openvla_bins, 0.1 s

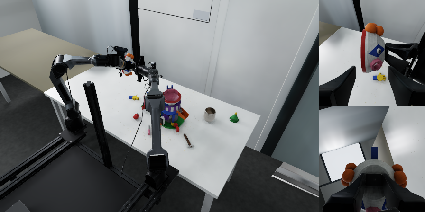R -159 -258 1390, -58 -36 73, -15 93 34, 30. L -215 -250 1309, 8 -8 99, 98 19 -7, 57. Camera 948, 1 -77 -63

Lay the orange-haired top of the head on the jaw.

128 128 128 128 128 128 42 128 129 127 125 128 126 146
